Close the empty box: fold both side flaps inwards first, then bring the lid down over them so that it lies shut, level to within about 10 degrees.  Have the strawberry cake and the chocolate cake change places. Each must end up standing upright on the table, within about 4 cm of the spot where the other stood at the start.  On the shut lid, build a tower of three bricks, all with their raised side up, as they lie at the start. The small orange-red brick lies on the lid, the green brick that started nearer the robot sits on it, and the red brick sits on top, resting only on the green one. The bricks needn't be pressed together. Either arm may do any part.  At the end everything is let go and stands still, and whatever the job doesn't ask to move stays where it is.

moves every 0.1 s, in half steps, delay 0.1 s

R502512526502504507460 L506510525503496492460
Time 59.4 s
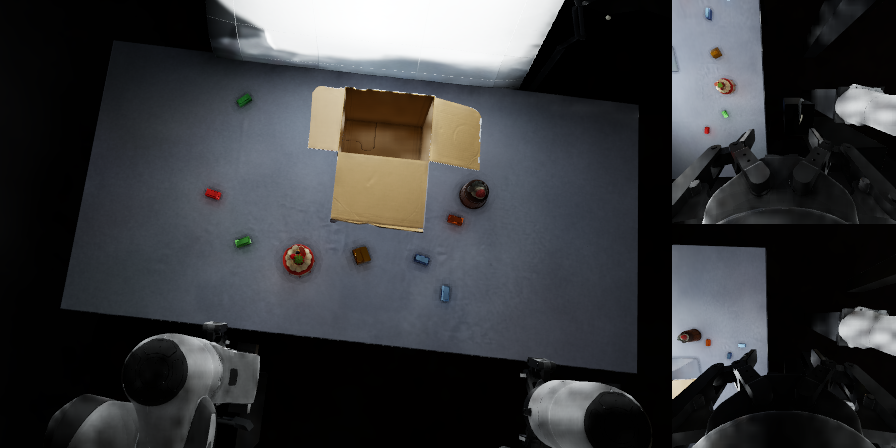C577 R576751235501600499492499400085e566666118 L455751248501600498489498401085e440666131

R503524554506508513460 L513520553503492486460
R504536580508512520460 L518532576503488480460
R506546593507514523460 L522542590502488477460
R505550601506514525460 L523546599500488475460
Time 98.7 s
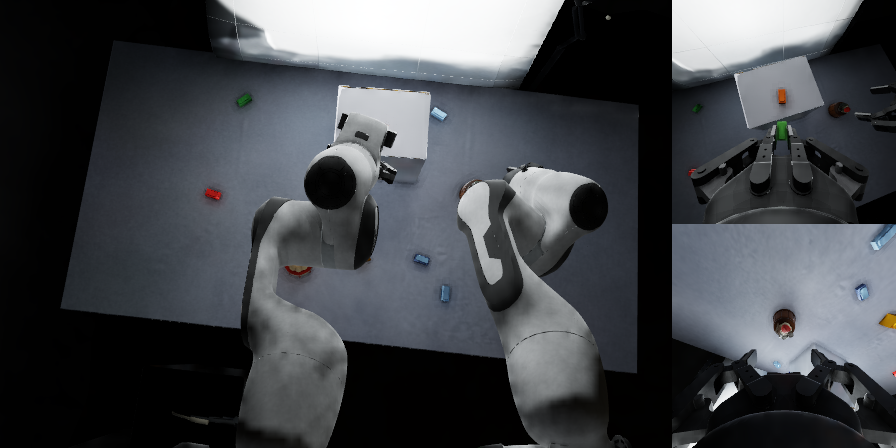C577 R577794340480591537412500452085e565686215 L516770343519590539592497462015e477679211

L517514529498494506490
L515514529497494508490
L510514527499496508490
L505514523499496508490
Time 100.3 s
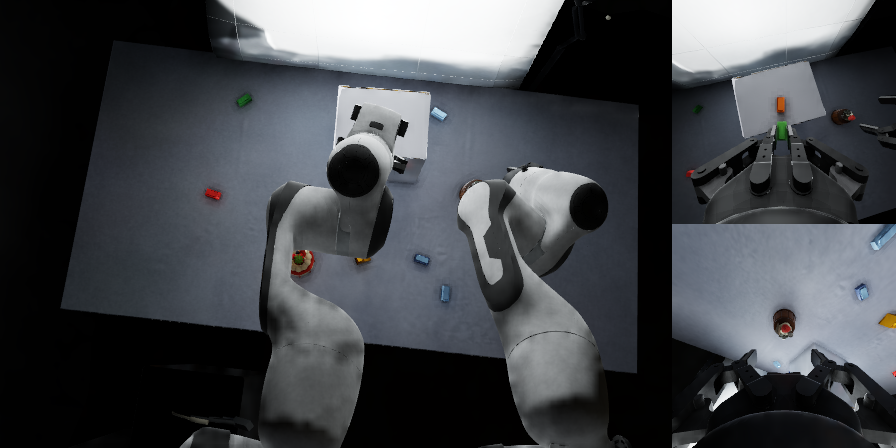C577 R577794340480591537412500452085e565686215 L519773348514591540594500466015e481684215

L499498496
L502498494
L502498494
L502498494
L502498494
L502498494
L499498496
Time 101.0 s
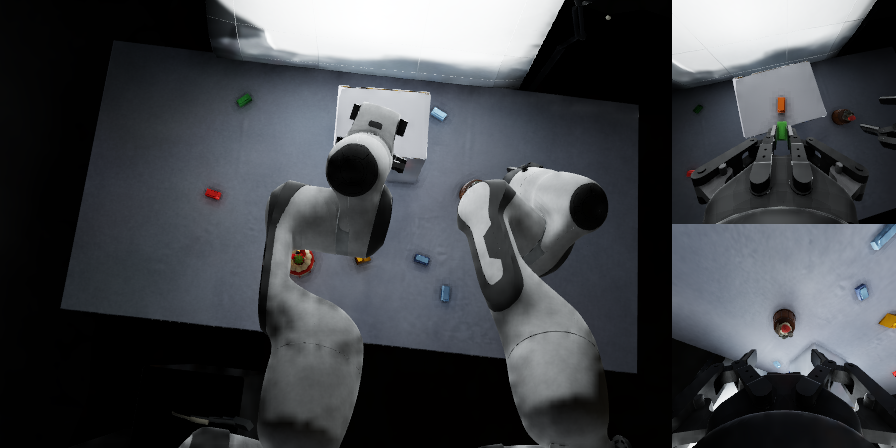C577 R577794340480591537412500452085e565686215 L519773348514591539594500466015e481684215

L499498496
L498498495
L498500495
L498500495
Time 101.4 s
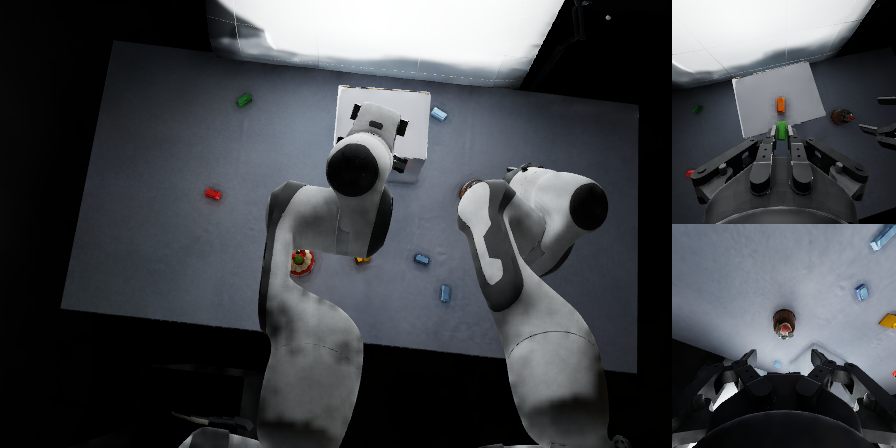C577 R577794340480591537412500452085e565686215 L519772348515591540594500466015e481684215

L498502495
L497502497
hold
hold
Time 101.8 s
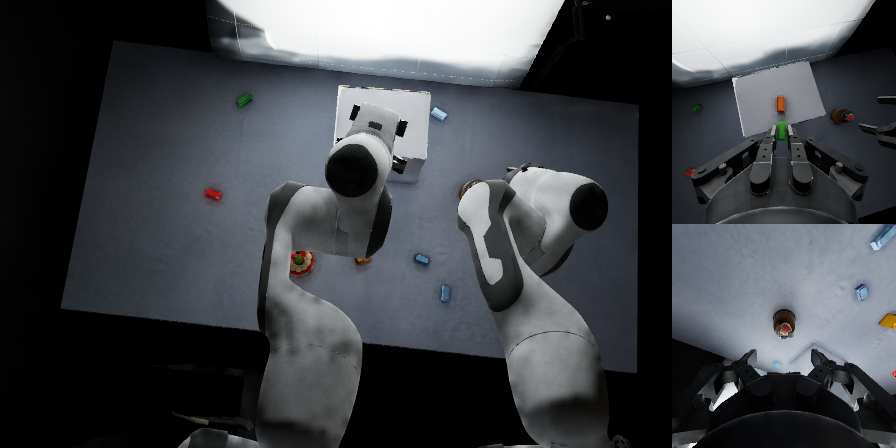C577 R577794340480591537412500452085e565686215 L519772347515591539594500466015e480683215

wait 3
L509502524
L513502541
L515504548
L516508558
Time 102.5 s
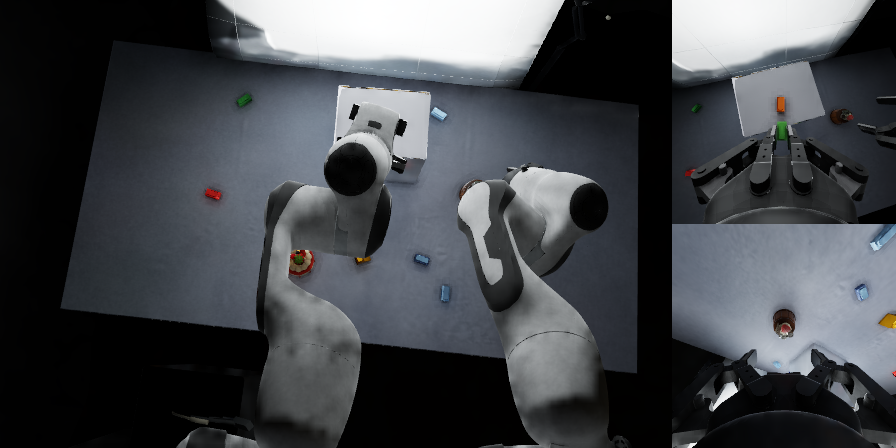C577 R577794340480591537412500452085e565686215 L519772348515591539594499466015e480684215

L520514560
L520518560503502503490
L520518551
L520518547
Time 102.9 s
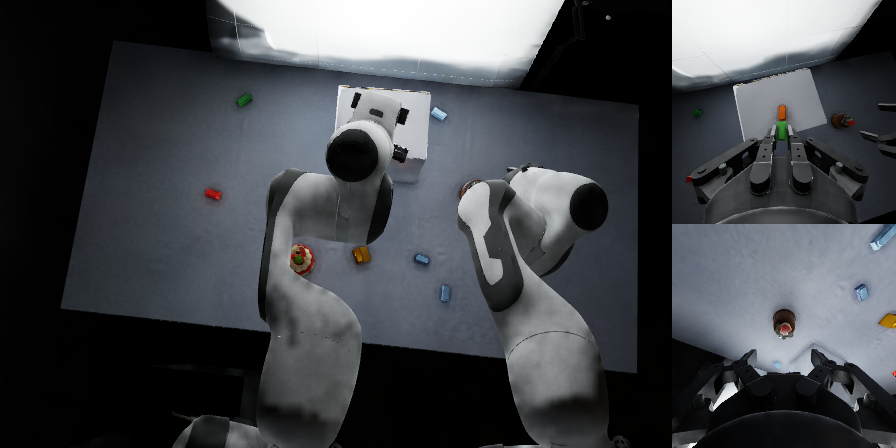C577 R577794340480591537412500452085e565686215 L520772353515591539594499466015e480687218

L519516543
L517514542
L516514539
L517514538
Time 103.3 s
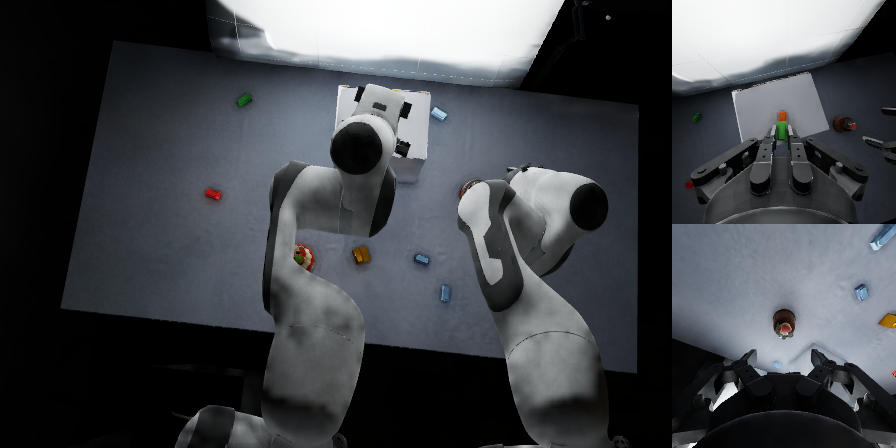C577 R577794340480591537412500452085e565686215 L521773356515591539594500465015e481690221

L515514535
L515514531
L514516526
L514514522
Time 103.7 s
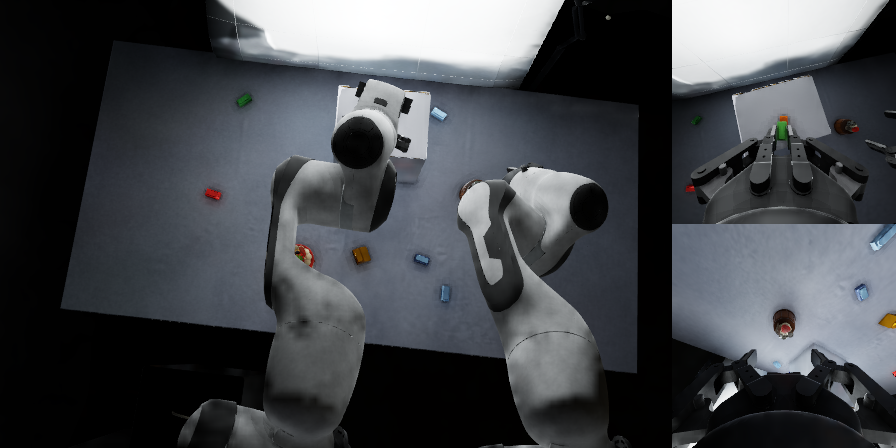C577 R577794340480591537412500452085e565686215 L521773358515591539594500465015e481692222

L514514520
L514512520
L514510520
L512510519
L512510519
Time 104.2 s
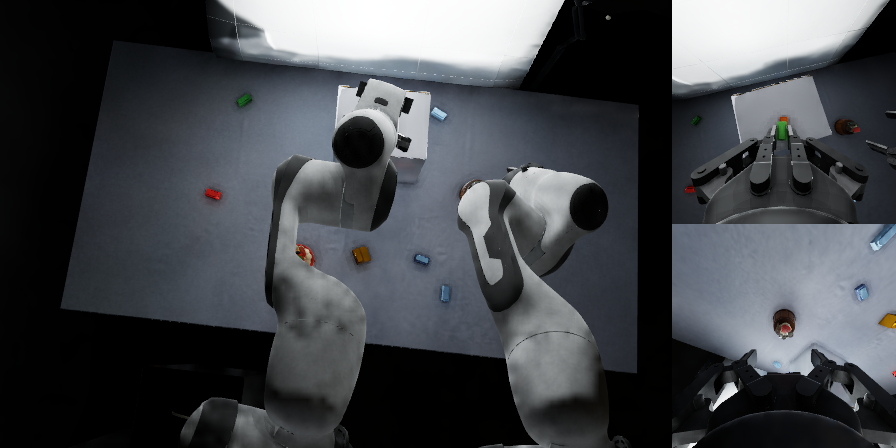C577 R577794340480591537412500452085e565686215 L521774358515591539594500465015e482693223

L512508519
L512504515
L509500510
L504496506
